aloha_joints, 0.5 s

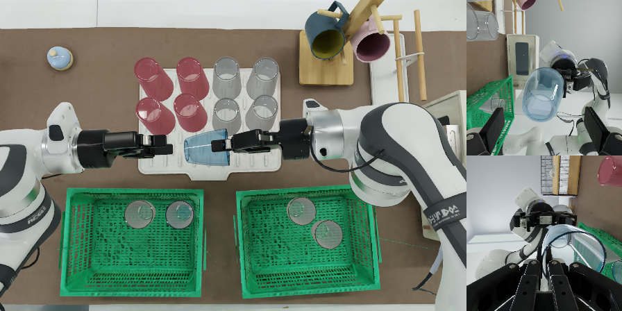R joints 15 8 1 -113 90 104 -30, 532 2 314, -7 99 -13, 1 -13 -99, 7. L joints -9 4 -2 -124 -94 99 36, 537 96 286, 5 -100 -5, 3 -5 100, 88. Camera 453 -16 879, 11 -2 -99, -1 -100 2
[-0.152, 0.066, -0.044, -2.170, -1.637, 1.734, 0.634, 1.00, 0.262, 0.145, 0.019, -1.970, 1.574, 1.823, -0.525, 0.07]

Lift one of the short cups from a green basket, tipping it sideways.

[-0.149, 0.029, -0.035, -2.213, -1.694, 1.710, 0.680, 1.00, 0.264, 0.151, 0.027, -1.950, 1.614, 1.799, -0.528, 0.00]
